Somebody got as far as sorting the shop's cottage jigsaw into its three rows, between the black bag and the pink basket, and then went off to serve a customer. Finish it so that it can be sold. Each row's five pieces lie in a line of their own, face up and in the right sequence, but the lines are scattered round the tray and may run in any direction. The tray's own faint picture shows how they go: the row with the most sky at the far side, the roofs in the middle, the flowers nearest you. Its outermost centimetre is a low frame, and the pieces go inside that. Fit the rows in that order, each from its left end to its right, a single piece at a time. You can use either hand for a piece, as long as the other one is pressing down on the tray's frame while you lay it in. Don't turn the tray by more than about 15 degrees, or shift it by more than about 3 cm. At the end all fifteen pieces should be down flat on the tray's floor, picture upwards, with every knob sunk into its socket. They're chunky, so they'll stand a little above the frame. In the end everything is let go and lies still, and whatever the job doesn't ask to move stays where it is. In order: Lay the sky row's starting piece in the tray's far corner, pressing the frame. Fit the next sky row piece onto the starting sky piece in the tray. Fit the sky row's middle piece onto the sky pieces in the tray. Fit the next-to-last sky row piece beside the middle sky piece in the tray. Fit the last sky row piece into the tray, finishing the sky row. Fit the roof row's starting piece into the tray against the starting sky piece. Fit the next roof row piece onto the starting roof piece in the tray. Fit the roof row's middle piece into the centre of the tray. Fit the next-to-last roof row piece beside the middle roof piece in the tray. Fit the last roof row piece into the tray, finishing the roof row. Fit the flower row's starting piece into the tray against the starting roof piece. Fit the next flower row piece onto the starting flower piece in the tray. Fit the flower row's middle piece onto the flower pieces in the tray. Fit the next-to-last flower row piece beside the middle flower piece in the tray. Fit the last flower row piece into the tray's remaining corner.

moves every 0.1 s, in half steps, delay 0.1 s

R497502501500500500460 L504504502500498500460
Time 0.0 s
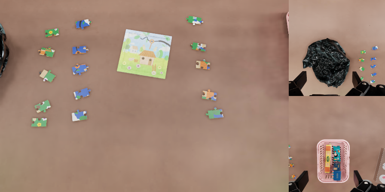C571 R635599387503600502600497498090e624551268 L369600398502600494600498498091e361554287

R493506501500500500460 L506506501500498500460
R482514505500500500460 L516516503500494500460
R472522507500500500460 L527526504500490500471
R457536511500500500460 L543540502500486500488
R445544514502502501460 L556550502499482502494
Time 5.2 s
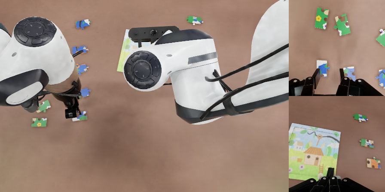C571 R514706346516589543599484497000e582568281 L453710315501600494482506598043e387556279

L496496498
R498498504 L496496498
R498498504 L496496498
L496496498
L497496501
L497494501
L497496501
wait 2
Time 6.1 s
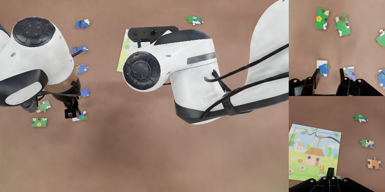C571 R514706346516588544599484496000e582568281 L453710315502600494482506598043e387555279

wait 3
R504508495 L504506486500502500500
R509514491 L508514473500506500500
R514522480 L509522471
R519524473 L508526473
R519520473 L508524484
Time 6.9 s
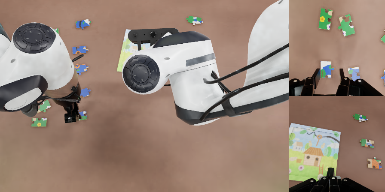C571 R515708346517588545598483496000e581569281 L453711312502600494484506599043e387555278

R517520477 L505526494e527512504
R513518482 L505526498e529512504
R511514485 L507526499
R509514486 L507526499
R506516487 L506526501
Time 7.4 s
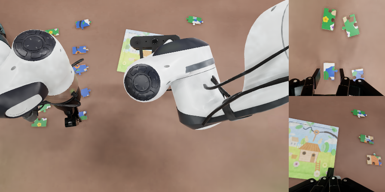C571 R516711344518587545598482495000e580569282 L453712310502600495484505599043e389556276

R506514487496498505500 L505524504
R504514486496498505500 L505524504
R503510488496498505500 L505522503e524512505
R503508488 L505520503e526512501
R503508488 L508520502
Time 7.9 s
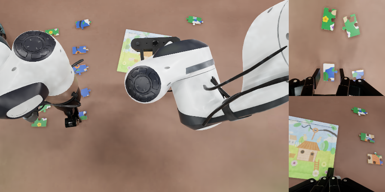C571 R517713344518587545598482495000e579570282 L453713310502600495483506598043e390556276

R502508490 L509518500
R503508488 L508518502
R503508488 L506518505
R503508488 L506518507
R503508488 L506518507
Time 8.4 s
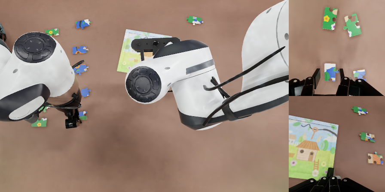C571 R517714344518587545598482495000e579571282 L453713310502600495484506599043e391556275

R503508488 L506516505
R503506488 L507514503e521510498
R503506488 L507510503e517506497
R503504488 L506504501
R503504488 L505502498
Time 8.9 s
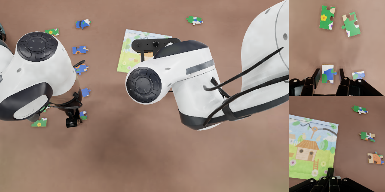C571 R517714344518587545598482495000e579571283 L453715311501600494484506599043e393557276

R503504488 L504500500
R501504487
R501504487
R505504489
R505502489
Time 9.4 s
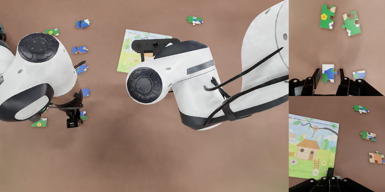C571 R517714343517588545598483496000e579571283 L454715310501600494484506599043e394557275

R505502489
R504502491
R504502491
R504502491
R504502491
R504502491
R505502489
R507502490
R507500490
R503496495
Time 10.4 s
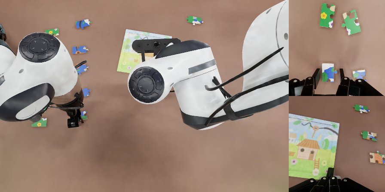C571 R517715343516588544599484496000e579571283 L454715311502600494484506599043e394557276

R500490500501502498500
R502484496
R503478493500500500500
R503478493
R505480494
R505484494
R505488494
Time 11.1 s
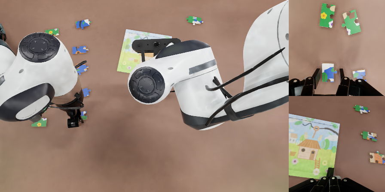C571 R516714343516588545599484496000e579570282 L454715311502600494484506599043e394557276

R505488494
R504488495
R504486495
R502486496
R502486496
R502486496
R502486496
R502486496
R504488495
R504490495
R504494495
R504496495
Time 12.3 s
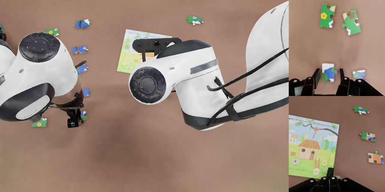C571 R517713343516588545599484496000e580569282 L454715310501600494484506599043e394557276

R503498495
R502500496
R502500496
R502500496
R502500496
R502500496
R503500497
R503500497
R504500500
R503498499
R503500499
R503502499
R503504499
R503506499
R502506501
R502506501
R502506501
R502506501
R501508503
R501508503
R499510502
R499510502
R501512503
R501512503
R501512503
R499512502
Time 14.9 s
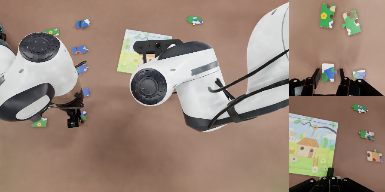C571 R517713342516588544599484496000e580569281 L454715310501600494484506599043e394557276

R499512502
R498510504
R498510504
R498508504
R498508504
R498508504
R497508505
R496508505
R496508505
R496506505
R496506505
R496506505
R496506505
R499506502 L500498500500500500480
R503504499 L500498500500500500480
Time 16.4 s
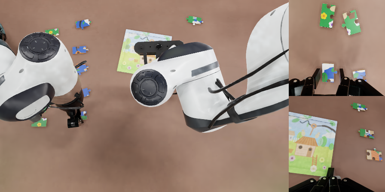C571 R518714341517588544599483496000e580569282 L454715310501600494484506599042e394557275

L500498500500500500482
hold
L496506498
L498506499
L498502499
L498500499
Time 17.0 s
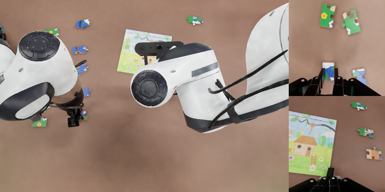C571 R518715341517588544599483496000e580570282 L454715311502600494484506599022e394557275

L498494499
L498488499
L499478502501502498500
L502468505503504499500
L504466511503510499500
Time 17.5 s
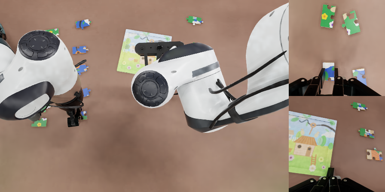C571 R518715341516588544599484496000e580570282 L454714311501600494485506599022e393557275

L506466516502514501500
L512472526502522501500
L516478536502530501500
L524484548502538501500
L527490561504544502500
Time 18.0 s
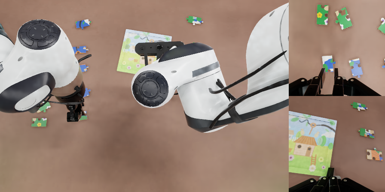C571 R518715341516588544599484496000e580570282 L457708313502600493496507600022e390555273

L532496574503552503500e531520528
L537504583503558503500e541528536
L543512593505564504500
L549518595505570504500
L554520598505574504500
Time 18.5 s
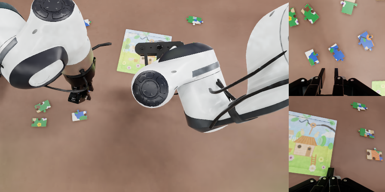C571 R518715341516588544599484496000e580570282 L463703323501600493530506595022e393557276

L555522605504576506500
L557522610504578506500
L559524611502580505500
L562526610503580503500
L562526610503580503500
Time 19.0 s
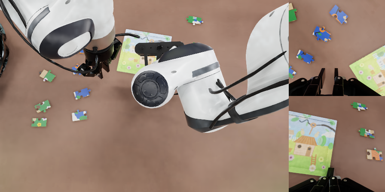C571 R518715341516588544599484496000e580570282 L472702340497600495573505569022e400564284

L559528606503578503500
L558530604501576503500
L556532598501570503500
L552532597501566503500
L547534590503558503500
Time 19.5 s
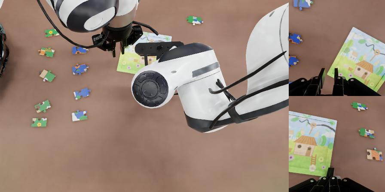C571 R518715341516588544599484496000e580570282 L482703355495600497597505525022e406573293

L543536584503554503500
L536538574502546501500
L533540568502540501500
L525540560502532501500
L520540553502526501500
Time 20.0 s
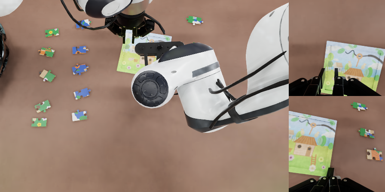C571 R518715341516588544599484496000e580570282 L489705366495600499600505493022e410583300

L514538542502518501500
L508536535502512501500
L503530528503506503500
L500526524
L498522523
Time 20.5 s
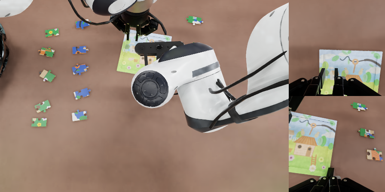C571 R518715341516588544599484496000e580570282 L492708369494600499598505483022e412587303

L497520521
L497520521
L497522521
L495522520
L495522520
L495522520
L495522520
L495522520
L499520517
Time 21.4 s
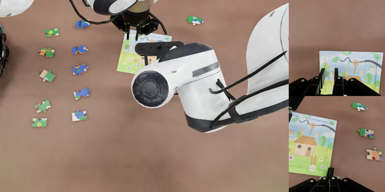C571 R518715341516588544599484496000e580569282 L492709370493600500598506482022e412588303

L500514513
L503508508
L503502503
hold
hold
